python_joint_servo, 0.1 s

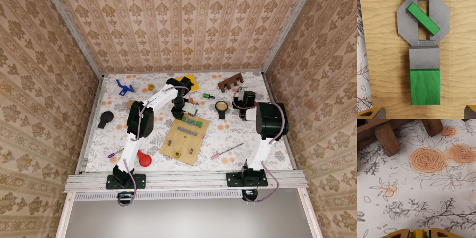R joints -5 113 49 32 -5 -2, 483 -339 40, 84 0 -54, 0 -100 -1, 11. L joints -36 134 120 -73 10 77, 360 9 73, -8 -17 -98, -92 39 0, 48. Camera -169 16 958, 49 2 -87, -1 -100 -3
right.servo_j([-0.093, 1.969, 0.848, 0.556, -0.085, -0.039])
right.gripper.move(0.011)
left.servo_j([-0.629, 2.337, 2.092, -1.277, 0.178, 1.343])
left.gripper.move(0.048)

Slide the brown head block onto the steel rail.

right.servo_j([-0.110, 1.847, 0.692, 0.640, -0.136, -0.074])
right.gripper.move(0.000)
left.gripper.move(0.049)
